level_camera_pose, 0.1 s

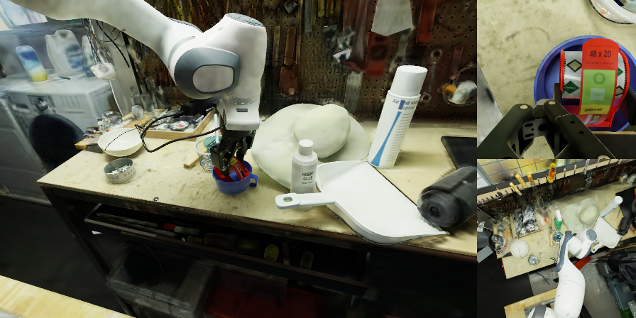R -44 368 520, -16 98 13, 64 0 77, 56. Camera 425, -4 55 83, 100 8 0
R489592380484598513564500577056

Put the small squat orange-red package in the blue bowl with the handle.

R489592380485598513564500577070
